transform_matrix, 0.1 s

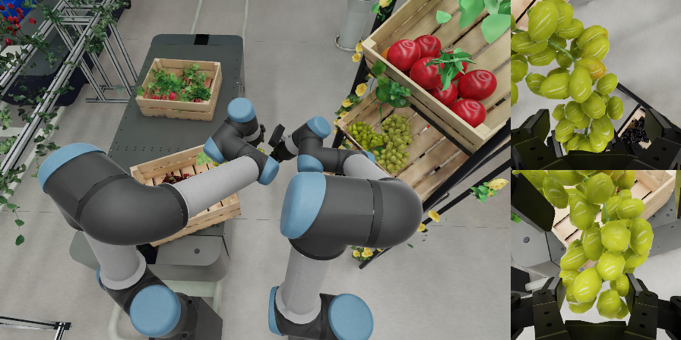R 538 -32 395, 6 56 -83, 95 -30 -13, 51. L 561 9 443, 21 -15 -97, 90 -36 25, 85. Camera -87 -17 1312, 54 3 -84, 4 -100 -1
right matrix: 0.320 0.946 0.058 0.538 0.776 -0.297 0.557 -0.032 0.544 -0.134 -0.829 0.395; gripper: 0.051
left matrix: 0.388 0.896 0.214 0.561 0.920 -0.363 -0.148 0.009 -0.055 0.254 -0.966 0.443; gripper: 0.085

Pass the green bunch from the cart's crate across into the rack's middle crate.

right matrix: 0.377 0.920 0.102 0.534 0.753 -0.369 0.545 -0.041 0.539 -0.129 -0.832 0.399; gripper: 0.041
left matrix: 0.389 0.895 0.220 0.549 0.920 -0.362 -0.152 0.017 -0.057 0.262 -0.963 0.502
